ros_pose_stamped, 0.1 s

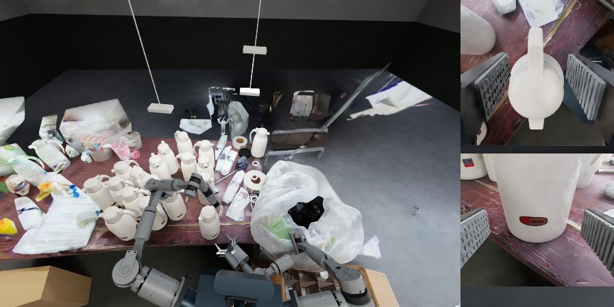R 281 99 113, 65 66 -38, 71 -70 0, 78. L 401 156 360, 17 -16 -97, -71 -70 -1, 50. Camera -66 45 1271, 69 5 -73, 10 -99 3
right_pose: {position: {x: 0.2807, y: 0.0992, z: 0.1127}, orientation: {x: -0.766, y: -0.319, z: -0.514, w: 0.217}}
right_gripper: {position: 0.0776}
left_pose: {position: {x: 0.4010, y: 0.1562, z: 0.3603}, orientation: {x: 0.916, y: -0.384, z: 0.113, w: 0.042}}
left_gripper: {position: 0.0502}

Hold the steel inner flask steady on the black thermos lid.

finished: true
